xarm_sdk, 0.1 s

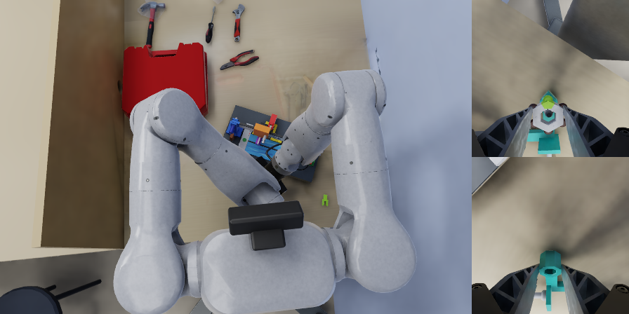R 226 -50 19, -27 46 -84, -87 -49 1, 20. L 146 -23 56, -2 0 -100, -52 85 1, 30. Camera 22 50 1057, 30 -3 -95, -10 -99 0
right.set_servo_cartesian([226.2, -50.3, 18.6, 179.2, 32.5, -60.9])
right.set_gripper_position(206)
left.set_servo_cartesian([145.6, -22.7, 56.4, 179.3, -1.2, -148.7])
left.set_gripper_position(313)

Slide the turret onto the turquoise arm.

right.set_servo_cartesian([228.0, -49.4, 17.6, 179.6, 32.3, -60.7])
right.set_gripper_position(0)
left.set_servo_cartesian([148.9, -21.3, 56.5, 179.4, -0.9, -148.6])
left.set_gripper_position(0)
